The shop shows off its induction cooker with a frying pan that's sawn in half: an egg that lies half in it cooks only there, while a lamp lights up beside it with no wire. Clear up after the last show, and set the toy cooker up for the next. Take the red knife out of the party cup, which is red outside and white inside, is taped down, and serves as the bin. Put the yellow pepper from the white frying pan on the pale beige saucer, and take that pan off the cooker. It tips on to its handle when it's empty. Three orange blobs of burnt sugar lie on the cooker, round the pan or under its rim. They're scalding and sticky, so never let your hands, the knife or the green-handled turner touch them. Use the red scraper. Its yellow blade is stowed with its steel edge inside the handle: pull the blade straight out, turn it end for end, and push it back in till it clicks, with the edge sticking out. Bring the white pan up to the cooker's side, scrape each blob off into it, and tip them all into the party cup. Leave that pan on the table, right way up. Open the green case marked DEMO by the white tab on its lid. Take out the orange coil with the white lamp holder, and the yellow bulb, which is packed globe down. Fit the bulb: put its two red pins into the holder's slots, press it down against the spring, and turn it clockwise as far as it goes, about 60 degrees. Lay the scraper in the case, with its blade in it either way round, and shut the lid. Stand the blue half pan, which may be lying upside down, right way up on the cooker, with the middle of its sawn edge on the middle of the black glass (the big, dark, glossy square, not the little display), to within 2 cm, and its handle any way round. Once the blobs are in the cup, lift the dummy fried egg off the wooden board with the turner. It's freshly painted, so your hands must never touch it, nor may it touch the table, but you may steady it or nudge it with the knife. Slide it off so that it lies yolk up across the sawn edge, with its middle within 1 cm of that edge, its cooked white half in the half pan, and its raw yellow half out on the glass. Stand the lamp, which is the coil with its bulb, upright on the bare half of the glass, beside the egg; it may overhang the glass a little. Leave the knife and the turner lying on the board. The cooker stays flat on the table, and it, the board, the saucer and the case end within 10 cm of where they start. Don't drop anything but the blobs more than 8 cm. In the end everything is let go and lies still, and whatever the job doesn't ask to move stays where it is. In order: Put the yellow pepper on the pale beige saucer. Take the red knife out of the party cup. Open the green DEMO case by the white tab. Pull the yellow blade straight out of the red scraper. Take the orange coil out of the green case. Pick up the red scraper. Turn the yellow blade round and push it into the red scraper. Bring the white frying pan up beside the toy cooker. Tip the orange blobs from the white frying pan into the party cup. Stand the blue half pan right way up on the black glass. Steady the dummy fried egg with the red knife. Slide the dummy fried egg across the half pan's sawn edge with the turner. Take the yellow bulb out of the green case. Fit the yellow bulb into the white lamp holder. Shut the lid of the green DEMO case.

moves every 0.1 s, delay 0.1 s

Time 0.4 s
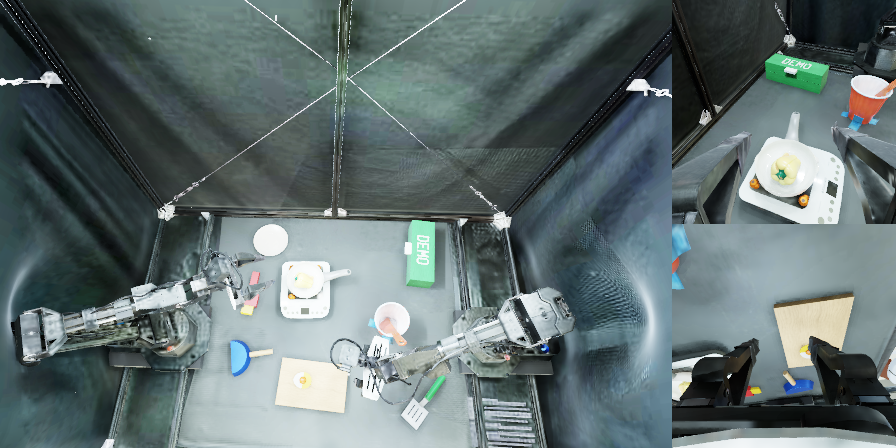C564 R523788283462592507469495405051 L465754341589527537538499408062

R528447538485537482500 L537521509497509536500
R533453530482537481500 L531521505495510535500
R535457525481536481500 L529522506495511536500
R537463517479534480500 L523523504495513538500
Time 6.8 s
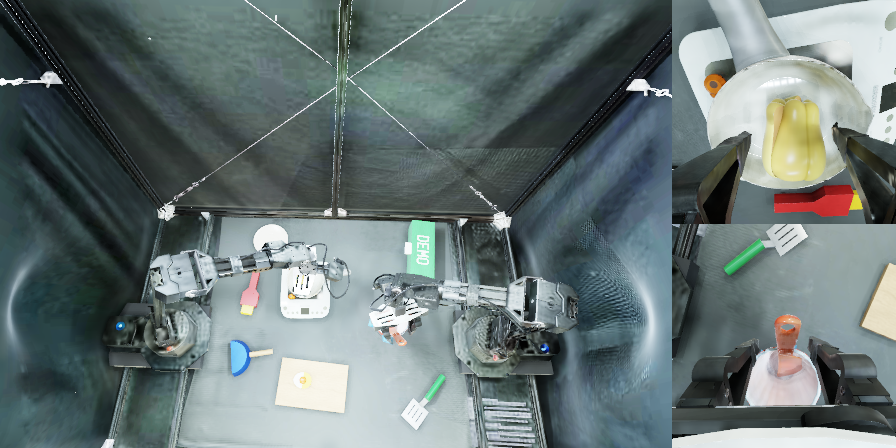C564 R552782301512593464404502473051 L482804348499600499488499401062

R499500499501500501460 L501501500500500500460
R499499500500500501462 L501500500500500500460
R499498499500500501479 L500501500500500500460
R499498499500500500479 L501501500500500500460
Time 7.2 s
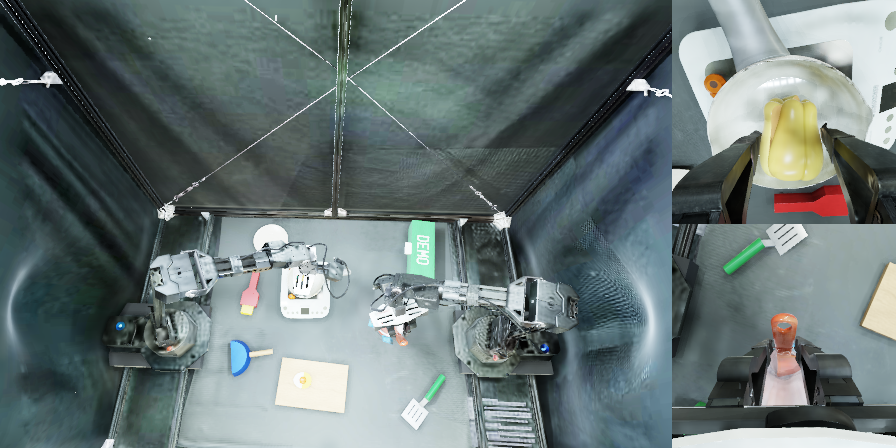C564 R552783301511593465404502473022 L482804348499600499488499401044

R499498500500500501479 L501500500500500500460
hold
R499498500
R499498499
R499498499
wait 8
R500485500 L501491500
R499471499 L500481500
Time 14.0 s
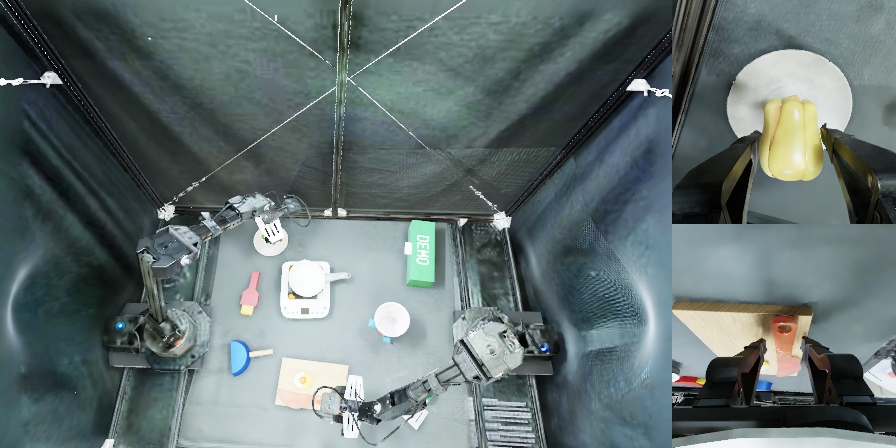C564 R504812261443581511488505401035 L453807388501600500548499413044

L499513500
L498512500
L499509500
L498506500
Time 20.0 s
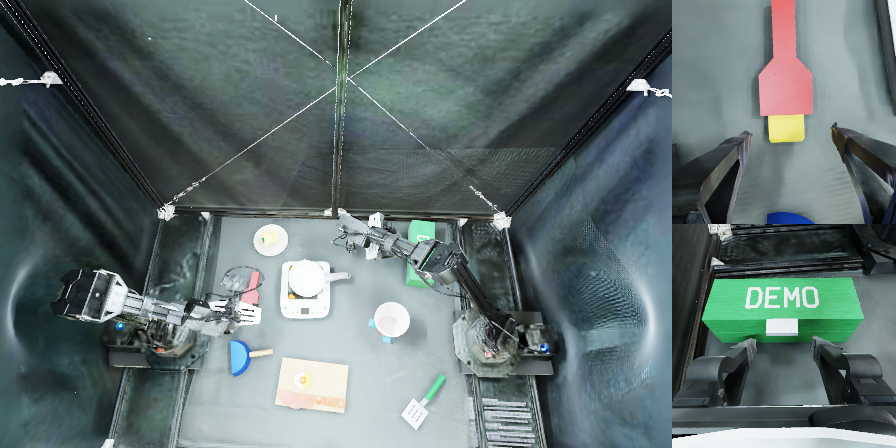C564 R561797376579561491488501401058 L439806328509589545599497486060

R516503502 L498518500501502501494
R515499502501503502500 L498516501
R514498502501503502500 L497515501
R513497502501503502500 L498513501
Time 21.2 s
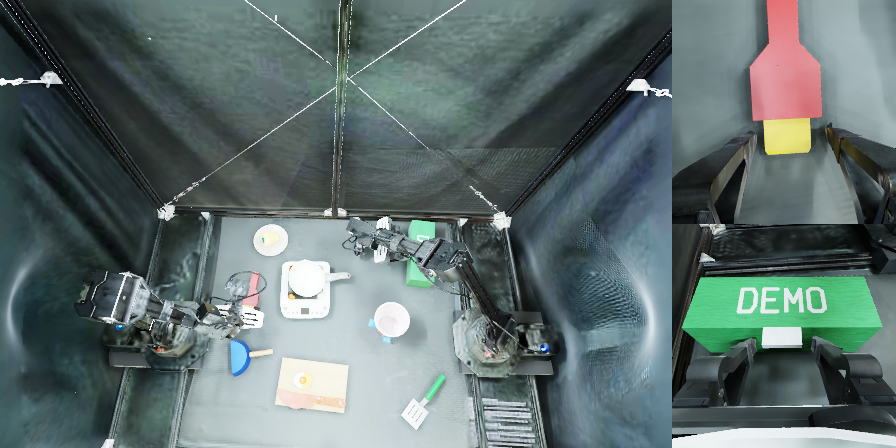C564 R567803375578561490487500401058 L440816328510589545599497485053

R504492503 L496502501
R504492503 L496502501
R504492503 L496502501
R504492503 L497502501
R504493502 L497502500
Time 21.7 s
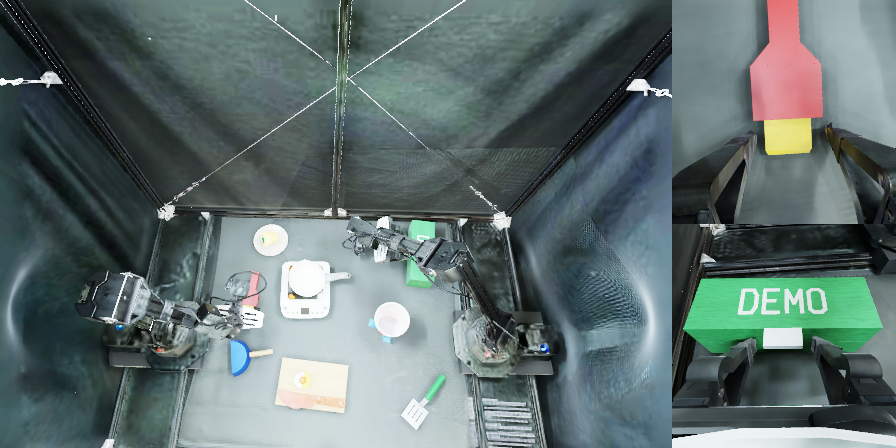C564 R568803375578562490487501401058 L440816328510589545599497484053

R503496500 L498502500
R502498499 L498502501
L498502501
L498501500
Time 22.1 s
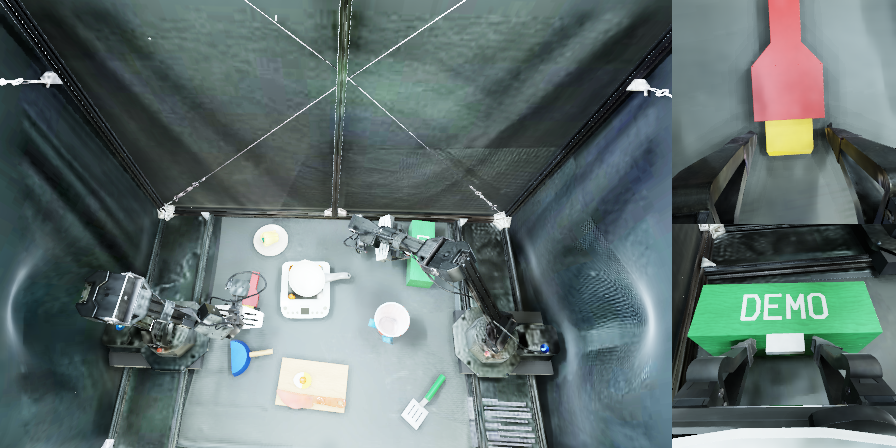C564 R569802376578562489486501401058 L439816328510589545599497484053

L498501500
L498501500
L498501500
L498501500
L498501500
L498501500
R499500501500500500460 L498503500
R499500500500500500460 L498505500
R500500500500500500460 L498505500
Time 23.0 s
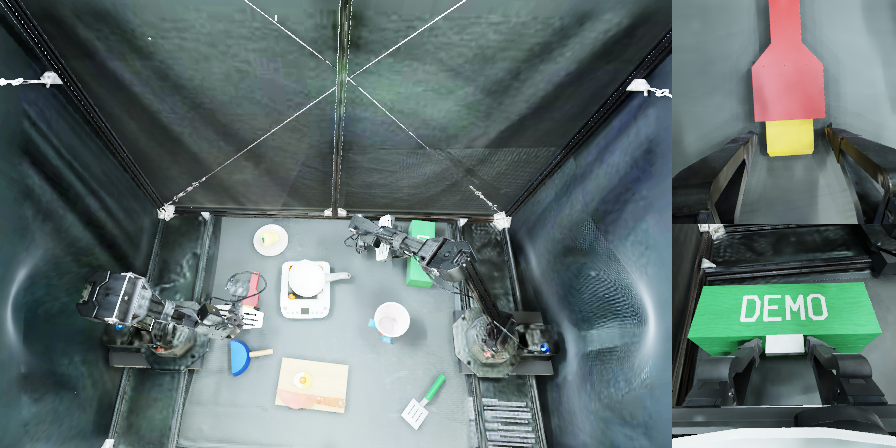C564 R569801375578562489486501401043 L439817328510589545599498484053

R500500501500499500461 L498504500
R500500501500500500461 L497504499
R500500501500500500461 L497504499
L497504499
L497504499
L497504499
L497504499
L497504499
L497504499
L497504499
L497504499
L497504499
L497504499
R502495500501499507490 L497501499499499501460
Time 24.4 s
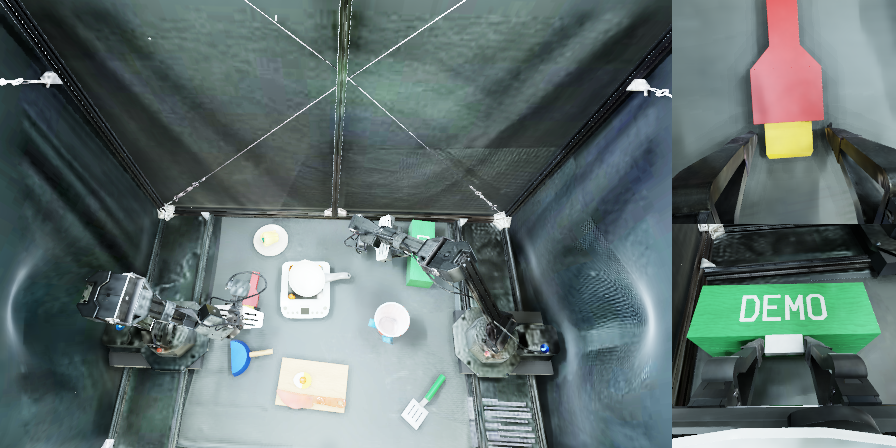C564 R569801375578562489485501401040 L440817329510588546599497483053

R504491500502499514490 L497499499499499501460
R500500500500500500490 L500500500500500500461
R500500500500500500490 L500500500500500500466
R500502498 L500500500500500500466
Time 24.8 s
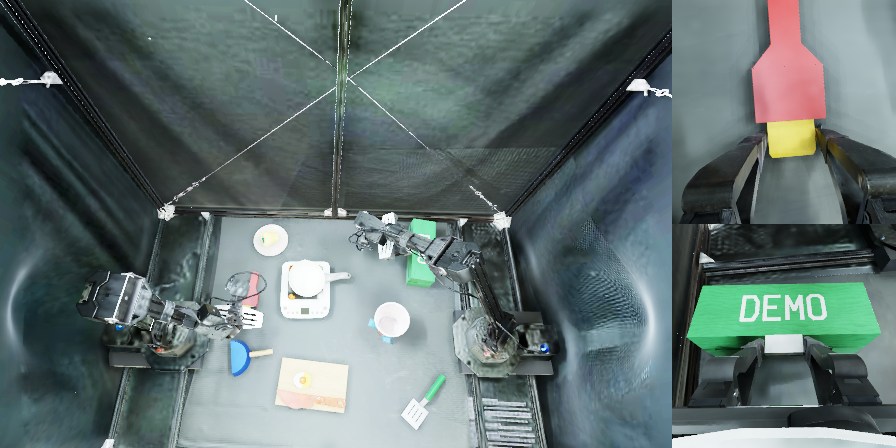C564 R569800376573568490485501401040 L439816328509588546599498484036

R499501498 L500500500500500500466
R500500498
R500500498
R500500498
R499500498
R500500498
R500500498
R500501498
R500501498
R500500498
R499500498
R499500498
R499500498
R499500498
R499500498
R499500498
R499500498
R499500498
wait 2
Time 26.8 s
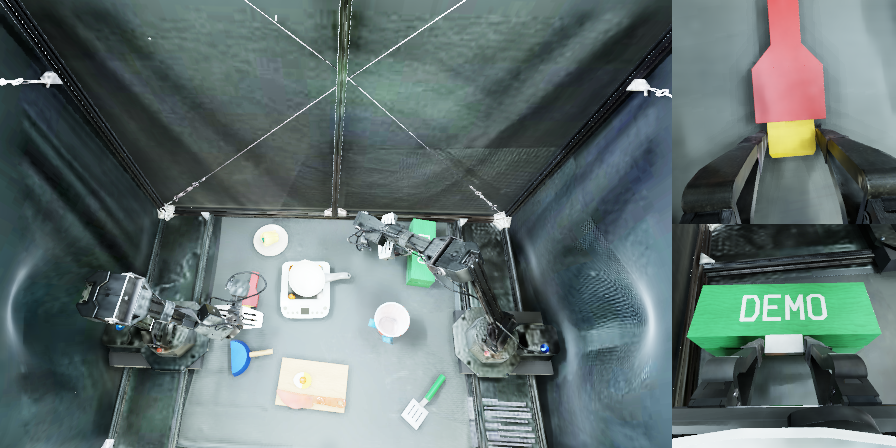C564 R569800376573568490485501401040 L439816328509588546599498484036

hold
R500500500
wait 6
R504493499501499511490
R508486499503499521490
R510482499504500526490
R511484501503501525490
R511486501503501524490
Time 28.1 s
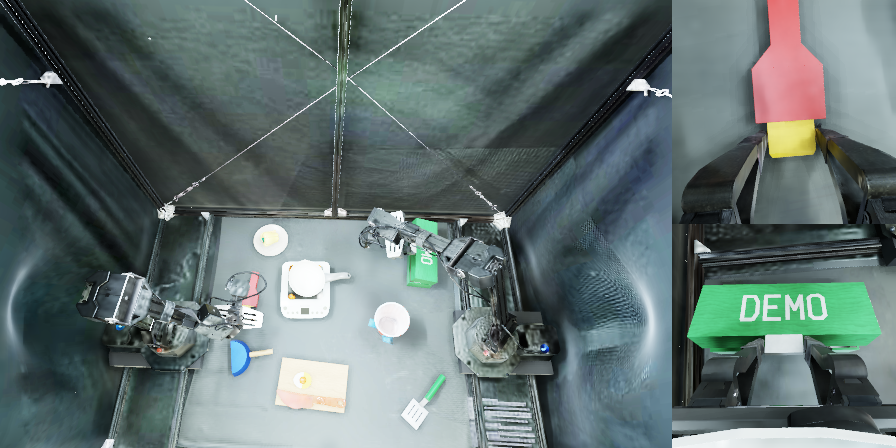C564 R571796375556583493487501401040 L439816328509588546599498484036

R512487501503501523490
R513487501503501524490
R514488500503501524490
R514490500503501524490
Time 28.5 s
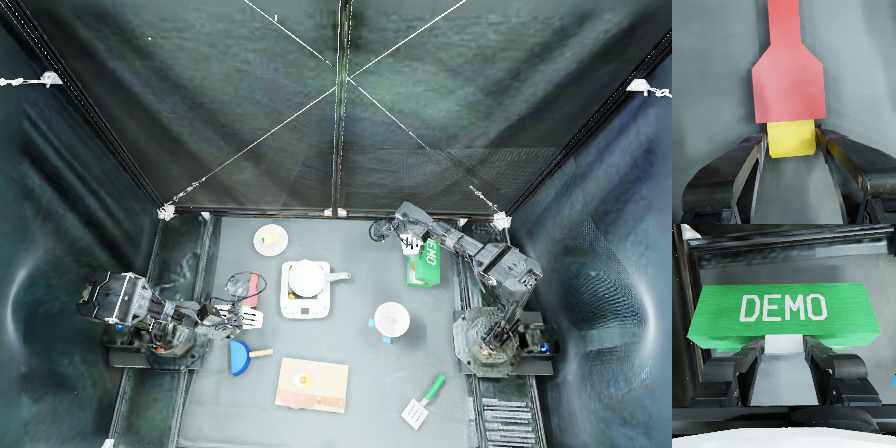C564 R576791374531595496487500401040 L439816328509588546599498484036

R514492501503501523490
R514493501503501523490
R514493502504502523490
R515494501503502523490
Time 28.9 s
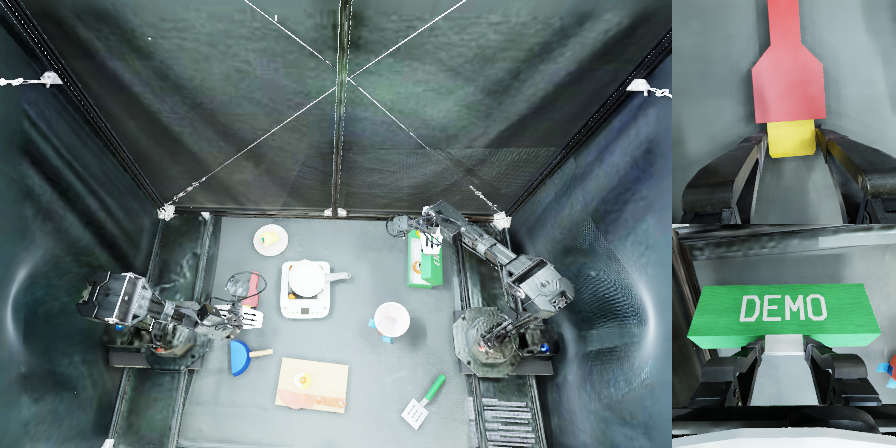C564 R581788373504600499488499401040 L439816328509588546599498484036

R515496501503502524490
R515497502503502524490
R515498503503503524490
R514499503503503524490
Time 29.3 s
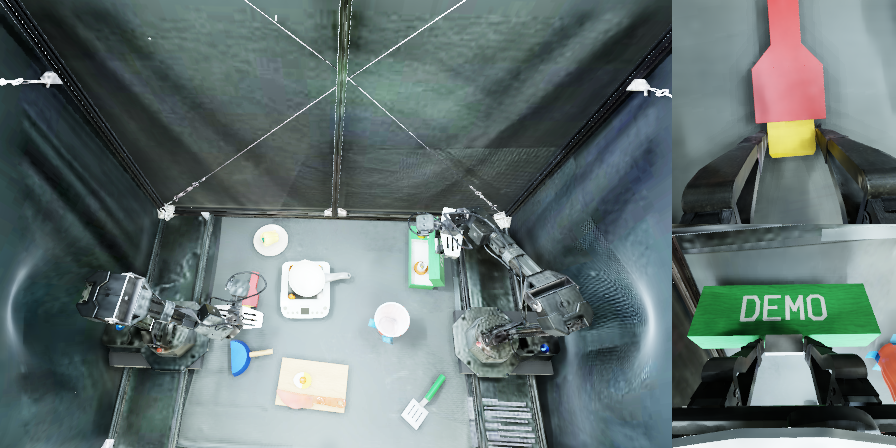C564 R587786372477597501490499401040 L439816328509588546599498484036

R514500503503504524490
R514501503502504525490
R514502503502504525490
R514504503502504525490
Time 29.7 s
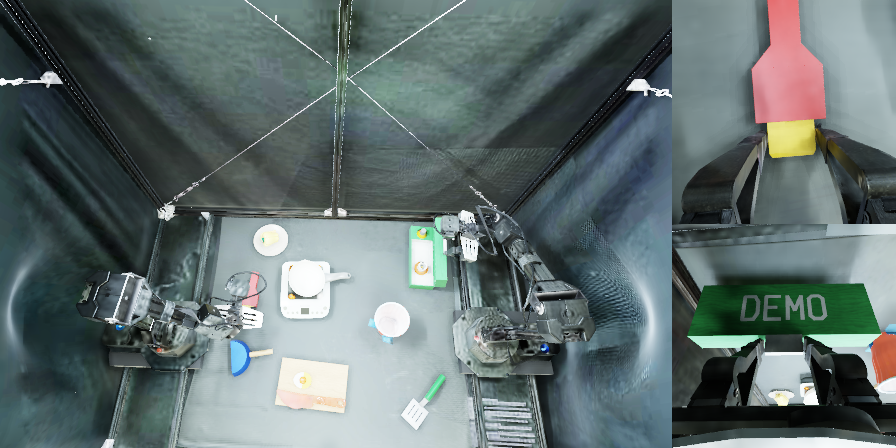C564 R593786371452587505490500400040 L439816328509588546599498484036

R514506503501504525490
R513507503500504524490
R512507504500504522490
R507505503500503515490
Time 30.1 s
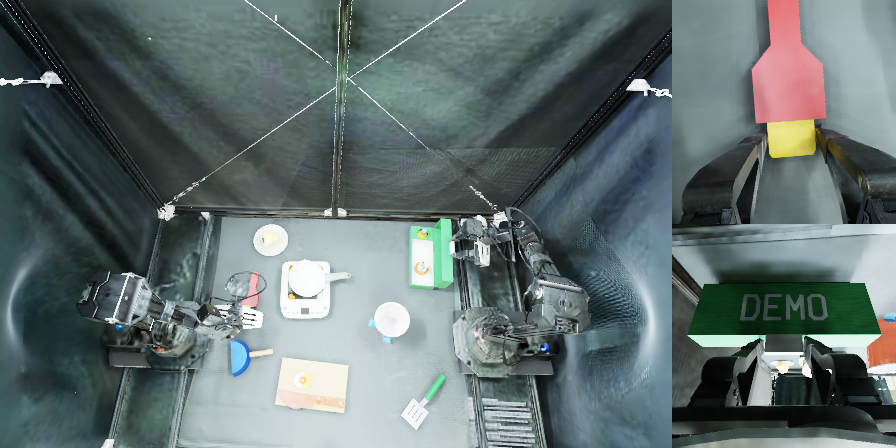C564 R598788371431572507490500401040 L439816328509588546599498484036

R502503504499503508490
R500502504499502504490
R499502504499502503490
R499502504499502503490
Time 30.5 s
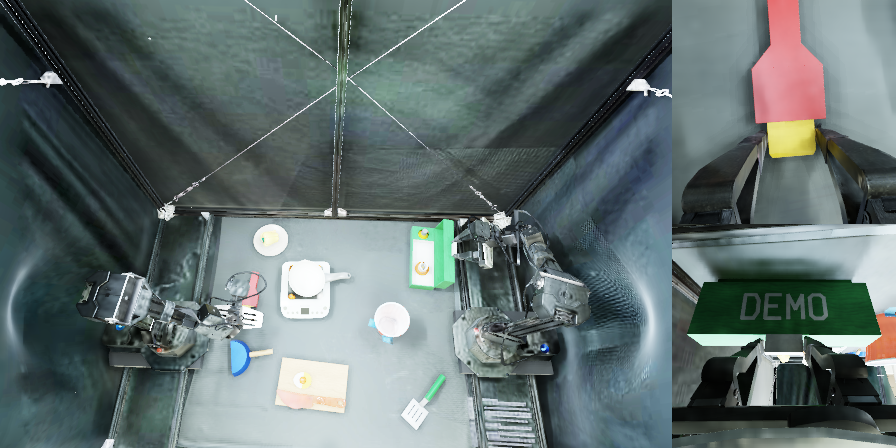C564 R600788370426567508489500401040 L439816328509588546599498484036

R499502504499502503490
R499502504499502503490
R499502504499502503490
R499502504499502503490
R499502504499502503490
R500502503
hold
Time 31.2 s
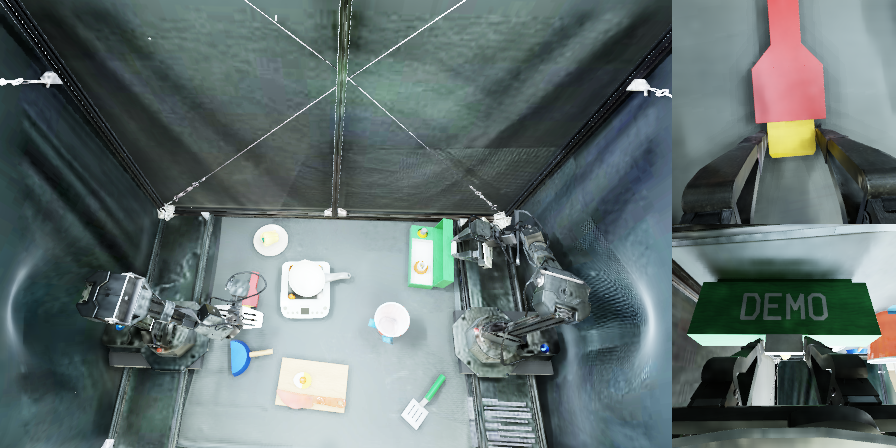C564 R599789371424565509488500401040 L439816328509588546599498484035

hold
hold
hold
hold
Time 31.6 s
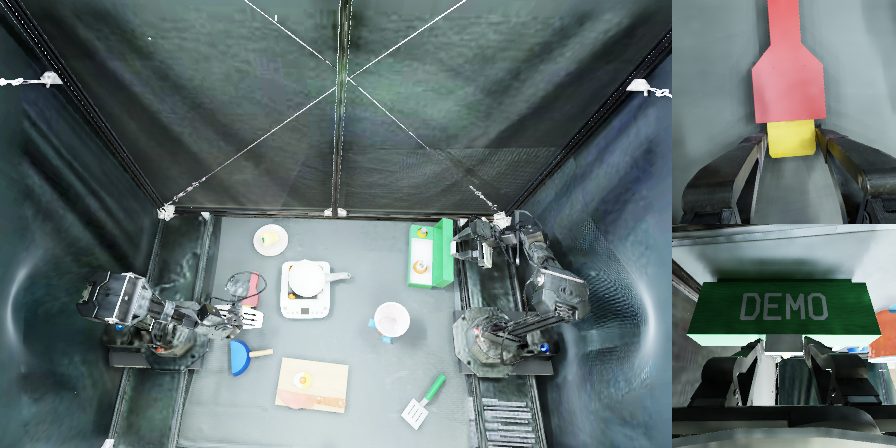C564 R599789371424564509488499401040 L439816328509588546599498484035

hold
R501500500499500499517
R500500500499500499517
R501500500500500499515
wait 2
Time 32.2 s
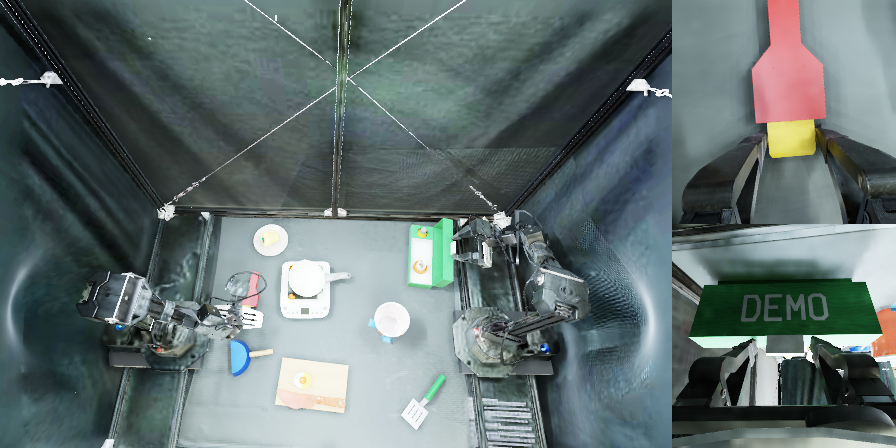C564 R600789372424564509486498401055 L439816328509588546599498484035

hold
hold
hold
hold
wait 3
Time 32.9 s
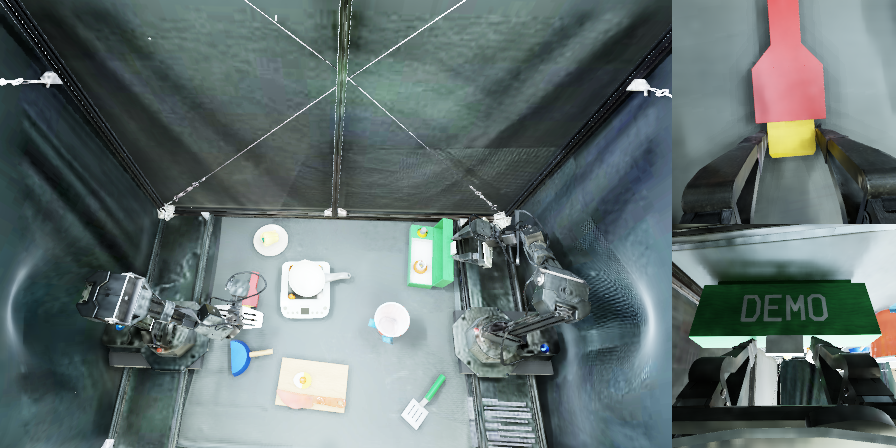C564 R600789371424565509487499401055 L439816328509588546599498484035

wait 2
R505495499
R511490498
R513482499
R512475500
R502475497497500496500
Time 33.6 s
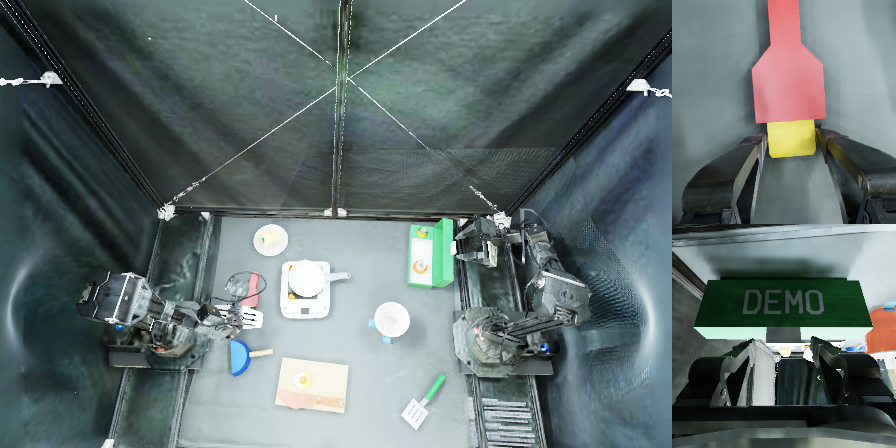C564 R602785371424564509488499401055 L439816328509588546599498484035

R495476494494499492500
R481494488488496481500
R470511483483493473500
R461520484489494466500
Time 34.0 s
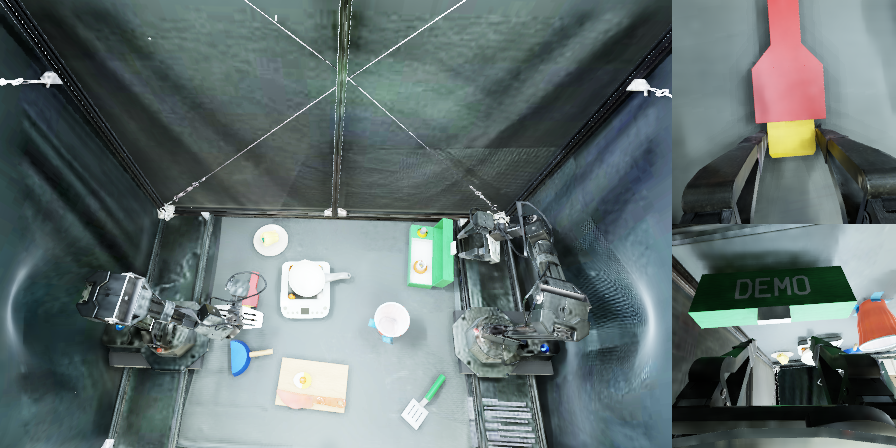C564 R600779368434575500488489401055 L439816328509588546599498484035

R458520488498495462500
R458519495508497468500
R459518499514497475500
R474520503511498485500
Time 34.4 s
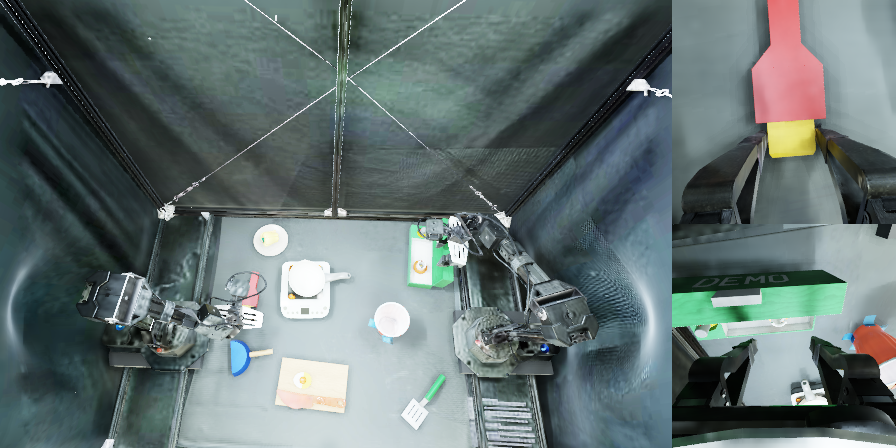C564 R584786363469595495486490401055 L439816328509588546599498484035

R485523503507498492500
R497518503503500496500
R500511500
R500506499
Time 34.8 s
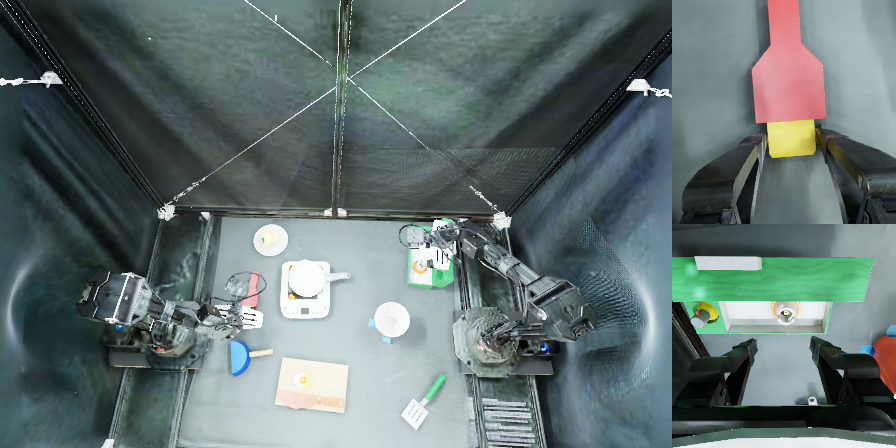C564 R579791364478598503488500401055 L439816328509588546599498484035

R501505499
R501505498
R501505498
R500504499
R500504498
R500504498
R500504499
R500504499
R500504499
R500504499
R500504499
R500504499
R500503499
hold
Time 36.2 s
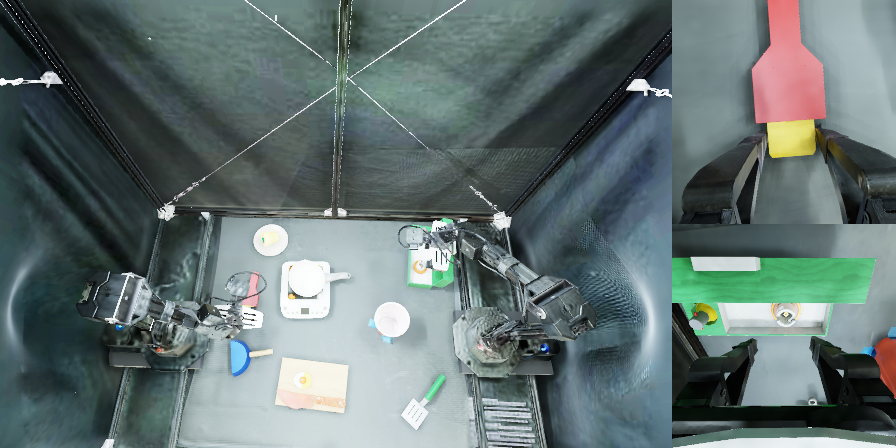C564 R579792364479598503488500401055 L439816328509588546599498484035

hold
hold
R500511500500501500489
R499522501500501500489
R499519501500500500493
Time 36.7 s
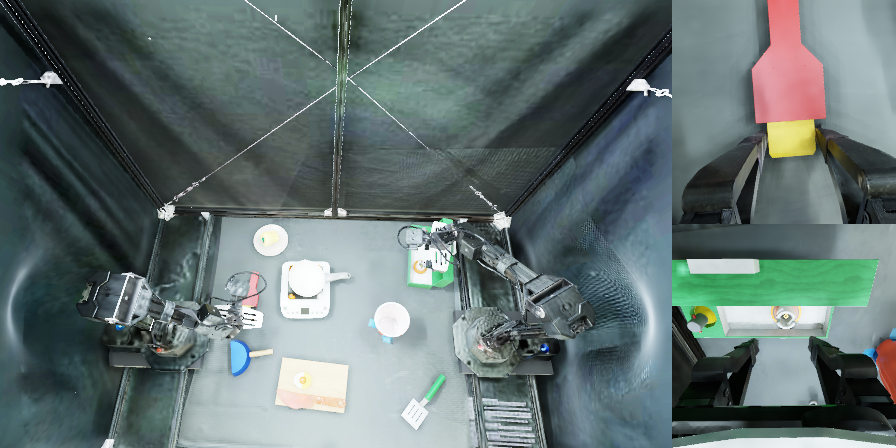C564 R579794364479598503487500401049 L439816328509588546599498484035

R499518500
R498517500500500501500
R499515499
R499513500
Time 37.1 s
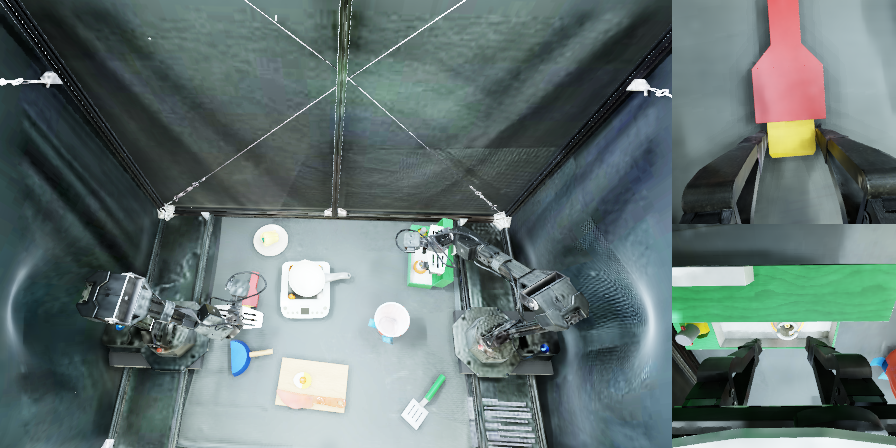C564 R579801365479598503486500401045 L439816328509588546599498484035

R499512500
R500511500
R500507500
R500506499
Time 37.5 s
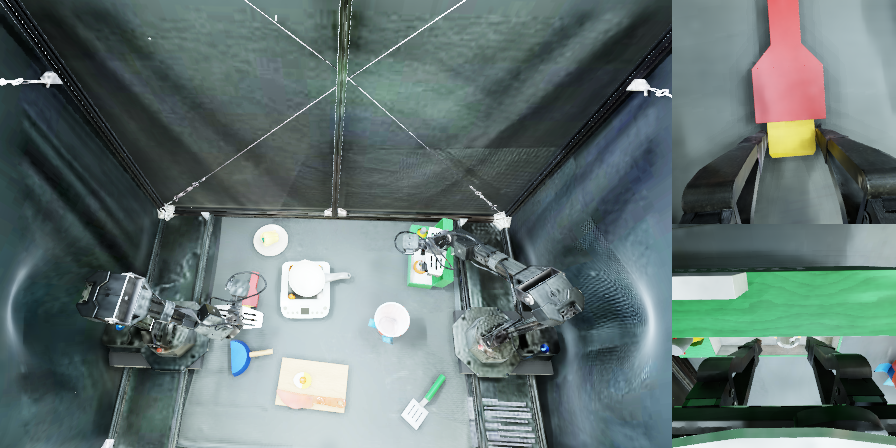C564 R578805365479598503486500401045 L439816328509588546599498484035

R500507499
R500509499
R500509499
R500505499
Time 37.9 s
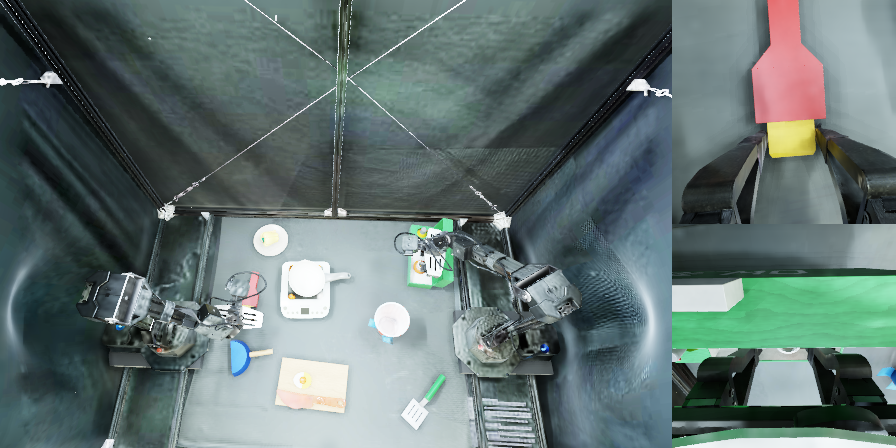C564 R578808365479598503486500401045 L439816328509588546599498484035

R500502499
hold
hold
R500500499500499500460
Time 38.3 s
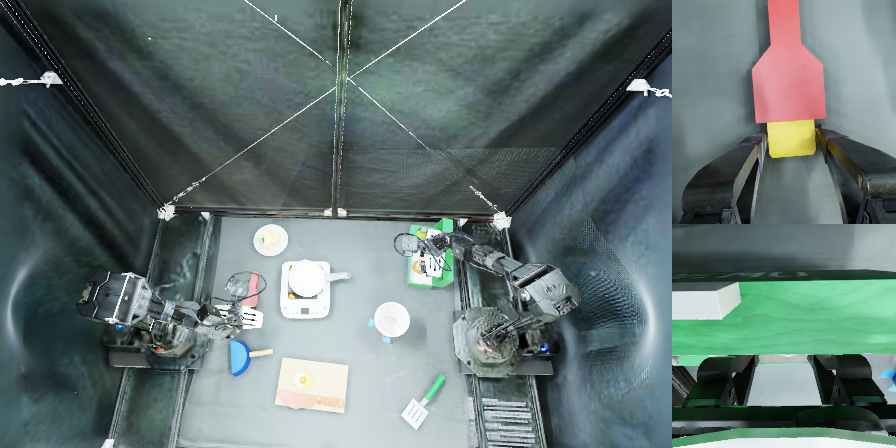C564 R578808365479598503486500401045 L439816328509588546599498484035

R500500499500499500460
R500500499500499500469
R500501499500500500474
R500501499500500500474
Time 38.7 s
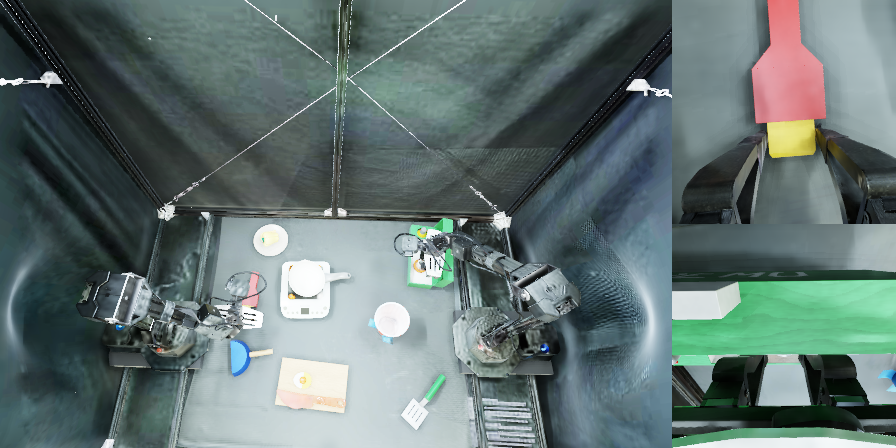C564 R578808365479598503486500401027 L439816328509588546599498484035

R500501500500500500474
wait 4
R500491499
R500480499
R500468500
R498460503
R496445505502499501490
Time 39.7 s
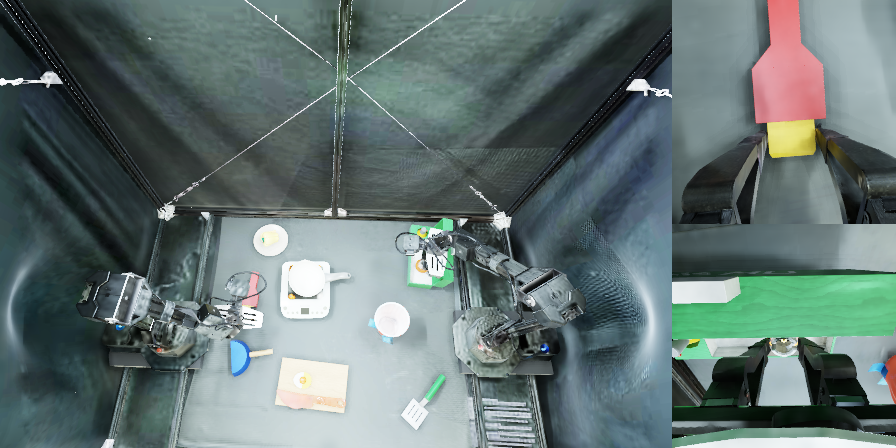C564 R579802363480598501486498401027 L439816328509588546599498484035

R495432505
R476435508502494501490
R457444511501490501490
R437463508501486500490
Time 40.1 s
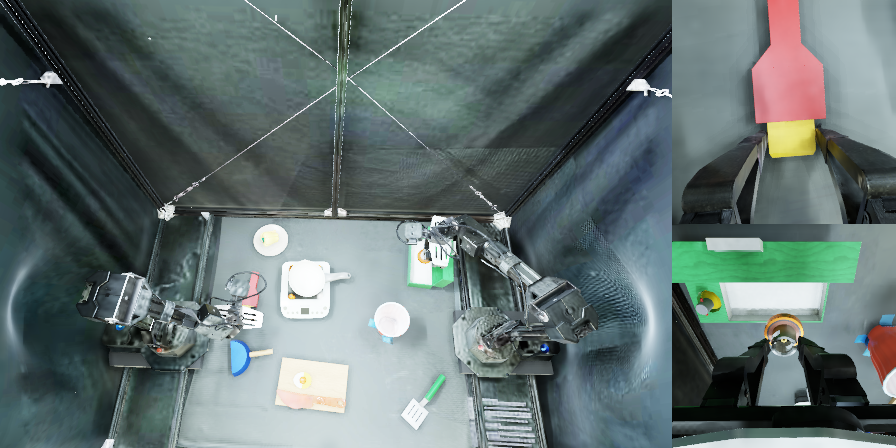C564 R575783365479598501490499401027 L439816328509588546599498484035

R428478505501485500490
R423488499501485500490
R422492494501485501490
R424495487502485501490
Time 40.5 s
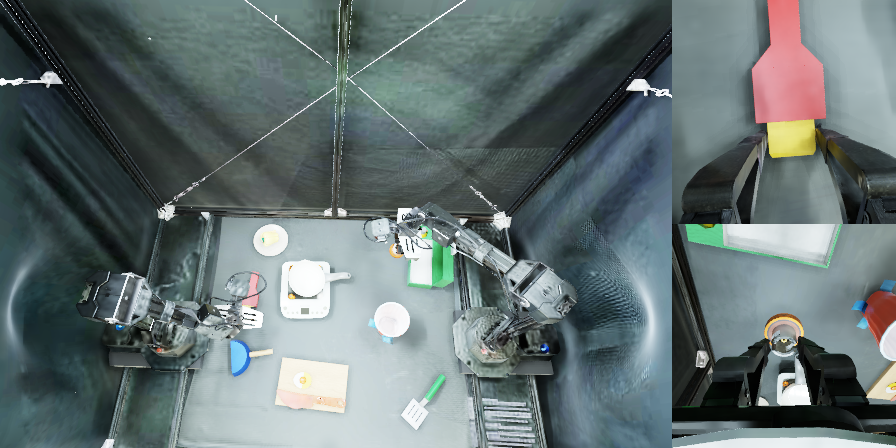C564 R550777365480598497508498400027 L439816328509588546599498484035

R425496481502486502490
R427498474501487502490
R429498469501487502490
R433500463501487502490
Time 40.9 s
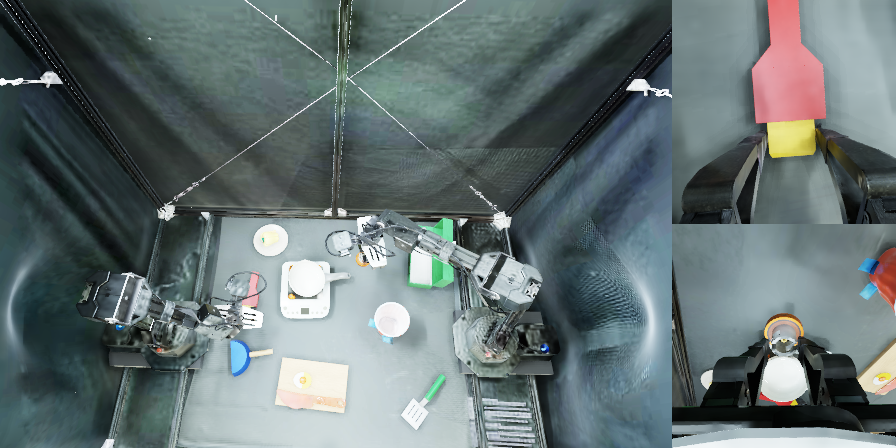C564 R525778357481598493525498403027 L439816328509588546599498484035

R436501459502487502490
R439502454502488502490
R442502451501488502490
R447503446501488503490
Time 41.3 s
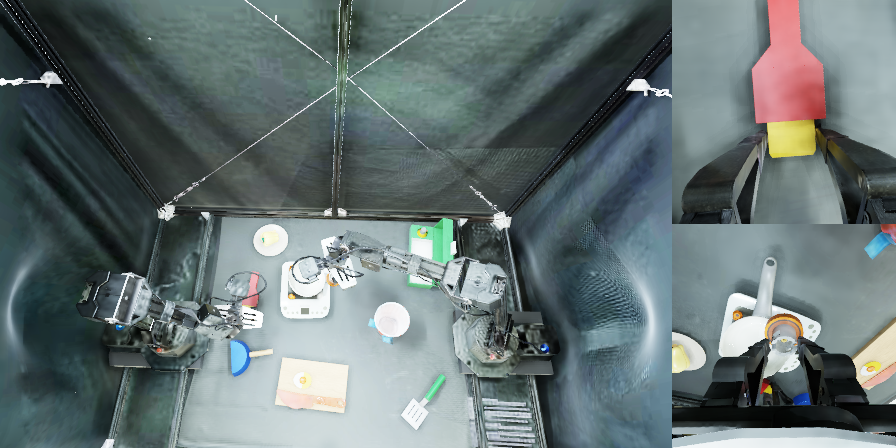C564 R503782342483598490539498408027 L439816328509588546599498484035

R451503444501488503490
R456504441501488503490
R459505438501489503490
R467512445501491503490
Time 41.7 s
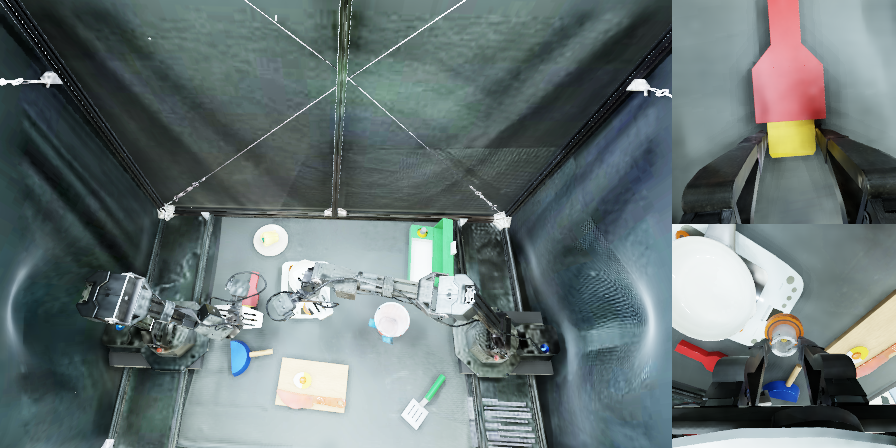C564 R487788321485598488553497415027 L439816328509588546599498484035

R473517451501492504490
R482526471501495504490
R487530487500498504490
R492530499500500503490
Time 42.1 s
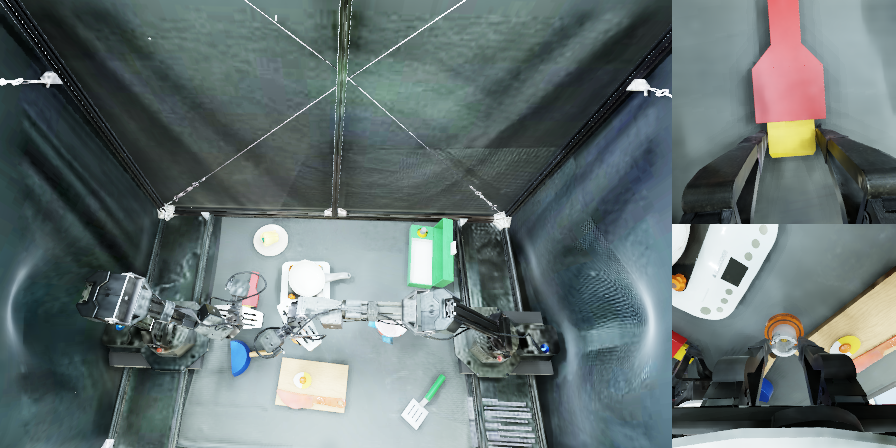C564 R479799305486598487561498420027 L439816328509588546599498484035

R496529502
R497520502
R497513502
R496503502
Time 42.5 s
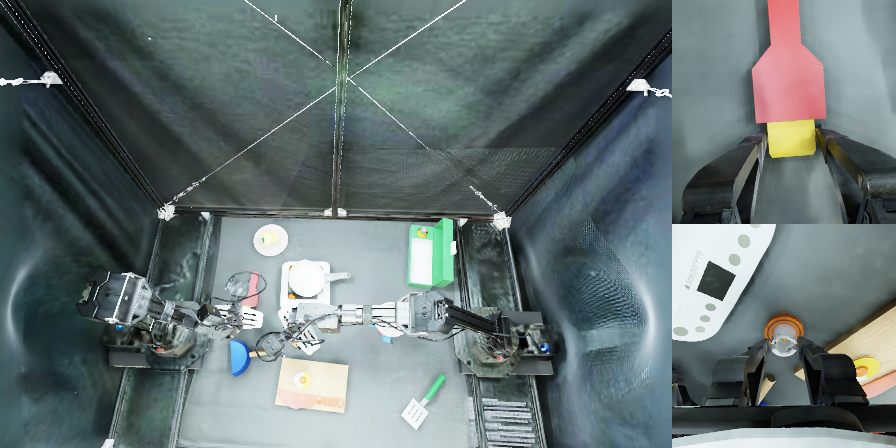C564 R479811304485598487560498420027 L439816328509588546599498484035

R499502502
R500501502
R500501503
R500500503
R500501503
R500501503
R500501503
R500501503
R500501503
R500501503
R500501503
R500501503
R501501503500500501518 L501492500
R501501503500499501518 L501484500
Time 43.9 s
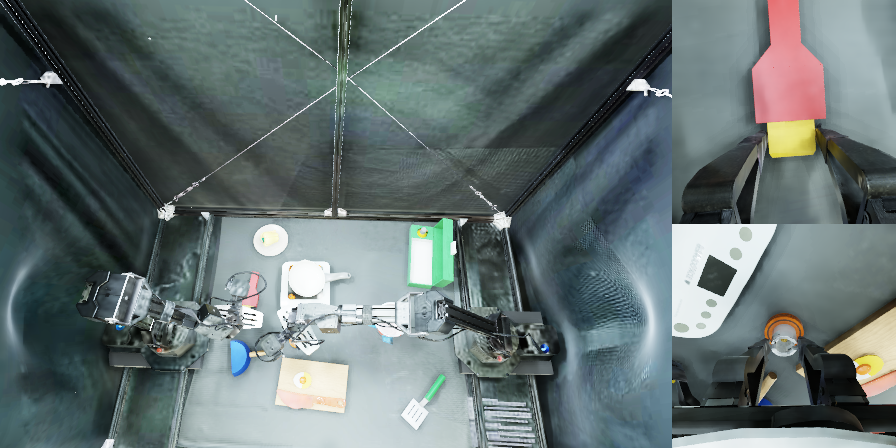C564 R478811304483598486560499420027 L439816328509588546599498484035

R501501504501499501516 L502467501
R504501501 L505454500
R504493500 L507445496498503500490
R504484500 L507442492496507501490
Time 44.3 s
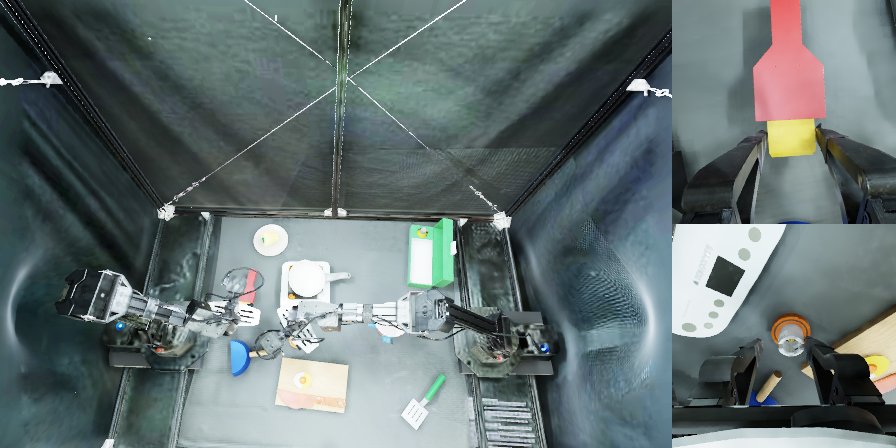C564 R477811306481597487560501420043 L438806329508589546598500483035

R504474500 L509454482492517504490
R500461500 L510467474489525507490
R506456495505509501500 L516480468487533508490
R514454489509519501500 L521486465487538506490
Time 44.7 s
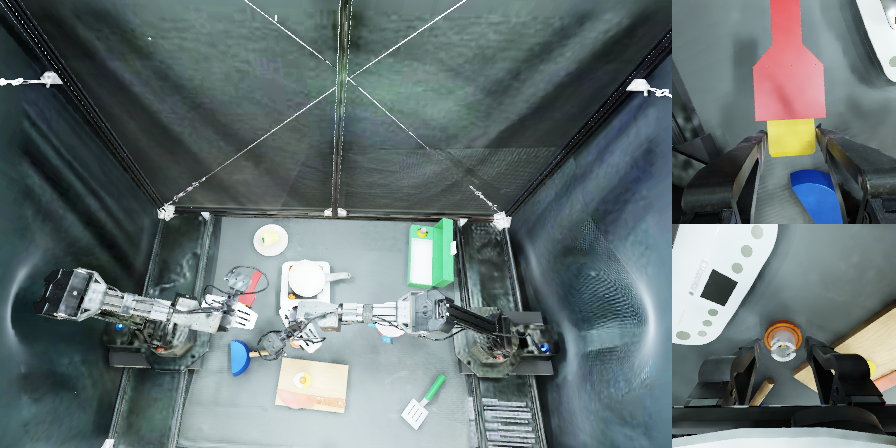C564 R481809305488598488559497420043 L438793323508593535591507459035

R529465481515527500500 L532491465487541503490
R540476477519531500500 L540494466487542501490
R546480480521533506500 L552497470487542498490
R548480484523532511500 L559498474488541496490
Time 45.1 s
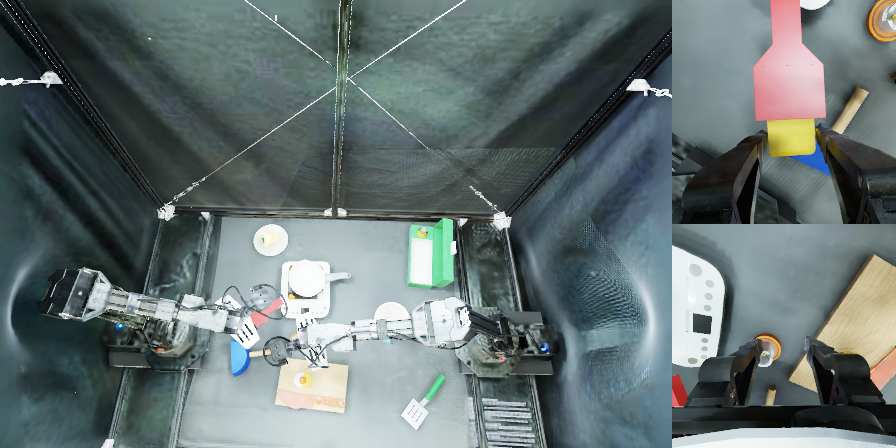C564 R493804299491599509526511404043 L446792310512598514556504418035

R548477488521530519500 L571501481491539491490
R548477491520528525500 L579502486493538487490
R547476491515524532500 L584502489494534485490
R547477491512520536500 L585501491495531484490
